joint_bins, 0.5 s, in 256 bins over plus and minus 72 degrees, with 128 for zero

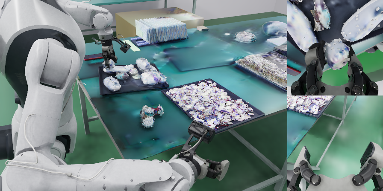R joints -111 -50 133 -95 -37 -52 27, 383 -495 124, 85 39 -34, 42 -91 0, 121. L joints -18 -8 23 -119 3 -2 -71, 322 331 105, 5 -8 -100, -62 -79 3, 46. Camera -28 -928 690, 35 78 -52, 91 -40 0

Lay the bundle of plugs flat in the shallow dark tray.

128 128 128 128 128 128 128 255 137 126 136 135 136 126 145 1
